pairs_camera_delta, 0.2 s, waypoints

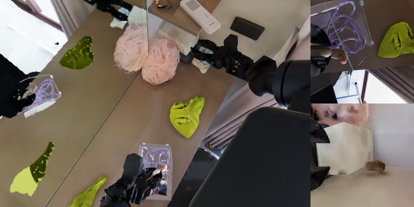R 188 -259 979, -67 -50 55, 70 -68 23, 44. L 2 257 783, 50 -6 86, 82 35 -45, 16. Camera 909, 0 -33 -94

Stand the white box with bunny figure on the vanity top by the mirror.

R: position x=-9 y=+10 z=-8 rotation rx=+0.0 ry=-0.9 rz=-0.3 grip=+19 | L: position x=+7 y=-1 z=+4 rotation rx=-0.7 ry=-0.1 rz=-5.1 grip=+15
